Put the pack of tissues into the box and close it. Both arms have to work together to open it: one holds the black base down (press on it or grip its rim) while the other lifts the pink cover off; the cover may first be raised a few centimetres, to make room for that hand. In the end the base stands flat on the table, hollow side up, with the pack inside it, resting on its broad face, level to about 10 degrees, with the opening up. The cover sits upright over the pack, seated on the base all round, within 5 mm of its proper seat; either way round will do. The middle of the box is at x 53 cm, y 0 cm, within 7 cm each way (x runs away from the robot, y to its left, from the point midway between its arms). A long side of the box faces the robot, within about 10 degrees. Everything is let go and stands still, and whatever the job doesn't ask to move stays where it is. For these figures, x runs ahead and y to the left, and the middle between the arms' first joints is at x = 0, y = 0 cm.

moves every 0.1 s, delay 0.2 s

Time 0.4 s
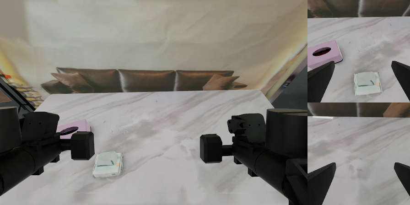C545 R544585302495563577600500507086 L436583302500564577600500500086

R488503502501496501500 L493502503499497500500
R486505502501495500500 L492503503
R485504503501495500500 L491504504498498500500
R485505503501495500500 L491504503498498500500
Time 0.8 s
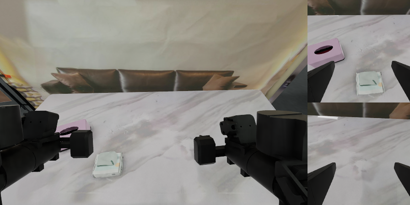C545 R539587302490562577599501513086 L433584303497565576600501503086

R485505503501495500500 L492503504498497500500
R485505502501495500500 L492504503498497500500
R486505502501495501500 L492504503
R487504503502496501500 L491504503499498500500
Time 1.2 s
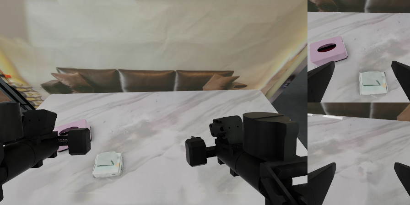C545 R534589304485562577598500519086 L430586304495567574600501506086

R486506503501496500500 L491504504498498500500
R485505502501495500500 L490504504498497500500
R486505502501495500500 L491504504498497500500
R486504503501495501500 L491504503
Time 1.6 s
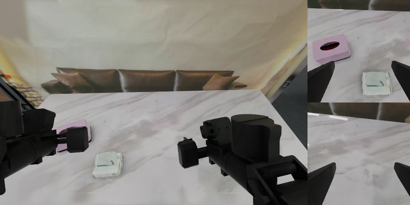C545 R528591305480560577597501525086 L427588306493569572600501509086

R486505503501496501500 L491504504498498500500
R485505503501495500500 L490505503498497500500
R486504502501496500500 L491504504498498500500
R485504502501496501500 L491505504498498500500
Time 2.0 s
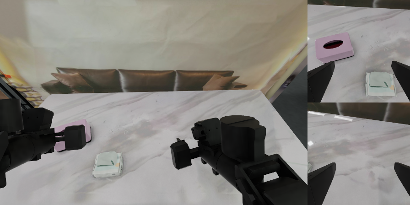C545 R522593306475559577595501531086 L423590307491571569599501512086

R485505502501496501500 L491504504498498500500
R486505503501495500500 L490505503
R486505503501496500500 L490504503498498500500
R485504502501496501500 L491505503498497500500
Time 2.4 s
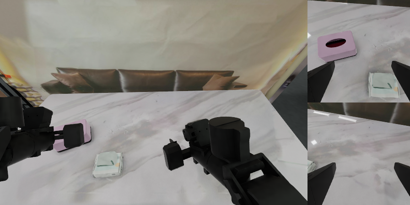C545 R517595307470558576593501536086 L420592309489573567599501515086

R485505502501496501500 L491504504498497500500
R486505502501496501500 L490504504
R486505503501496500500 L491504504498498500500
R486505503501496500500 L491504503
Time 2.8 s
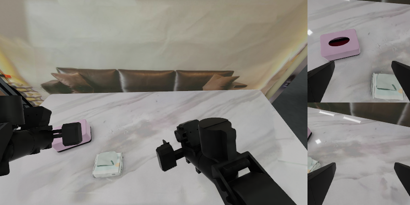C545 R511597308466557575591501541086 L416594310487575565598502518086

R486504503501496501500 L491503504498498499500
R485504502501496501500 L490504503498498499500
R485505502501496500500 L491504504498498499500
R486504502501496500500 L491505504
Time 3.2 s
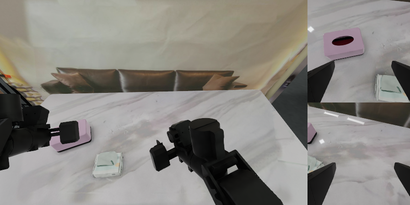C545 R506599309461556574589502545086 L412596312486577562598501520086

R485504502501496501500 L491505504498498500500
R486505503501496501500 L491504503498498500500
R486505503501496501500 L491503504498498500500
R486504502501496500500 L490504503
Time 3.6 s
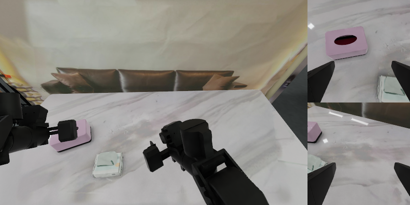C545 R500601310457555572587502550086 L409598313486579560598501522086

R486504502501496500500 L491504503498498500500
R485504502501496501500 L491504504
R486505503501497501500 L490503504499498499500
R486504503501497501500 L490505503498498499500
